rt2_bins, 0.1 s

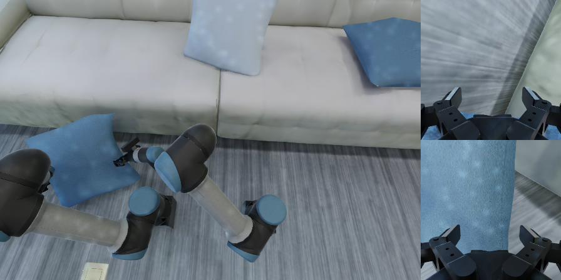R 255 474 185, 17 82 -55, 85 -40 -34, 85. L 137 844 169, 70 0 -72, 67 36 65, 85. Camera -156 -19 1214, 46 3 -89, 6 -100 0

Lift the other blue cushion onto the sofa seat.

0 134 128 148 128 128 125 0 139 129 148 128 128 126 0
